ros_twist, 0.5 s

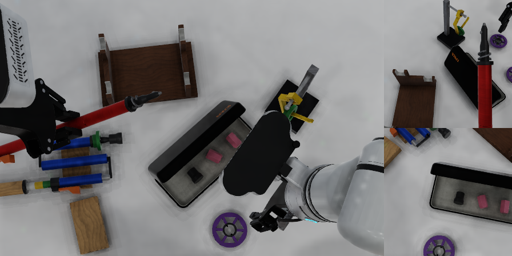R 252 -105 105, 14 14 -98, 70 -72 0, 61. L 369 138 202, 0 -50 -87, -100 0 0, 15. Camera 152 22 924, 25 -4 -97, -16 -99 0

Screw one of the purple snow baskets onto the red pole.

right_twist: {linear: {x: -0.028, y: 0.063, z: -0.020}, angular: {x: -0.18, y: 0.17, z: 0.01}}
right_gripper: {position: 0.062}
left_twist: {linear: {x: 0.000, y: 0.000, z: 0.000}, angular: {x: 0.00, y: 0.00, z: 0.00}}
left_gripper: {position: 0.000}
